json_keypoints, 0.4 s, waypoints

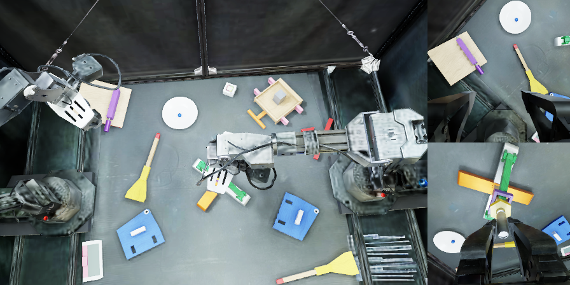R 33 -26 168, 0 0 -100, -93 36 0, 16. L 175 298 278, 17 -16 -97, -72 -69 -1, 65. Camera -160 -4 981, 32 -1 -95, -7 -100 -1
{"right": {"points": [32.6, -25.9, 288.1, 49.3, -31.9, 168.1, 16.0, -19.2, 168.1]}, "left": {"points": [154.8, 317.7, 394.4, 144.1, 268.5, 277.4, 205.7, 327.8, 278.0]}}

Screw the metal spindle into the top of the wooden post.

{"right": {"points": [32.4, -24.9, 285.2, 41.9, -29.2, 165.3, 23.2, -21.9, 165.2]}, "left": {"points": [154.8, 317.7, 394.2, 144.1, 268.5, 277.1, 205.7, 327.9, 277.8]}}
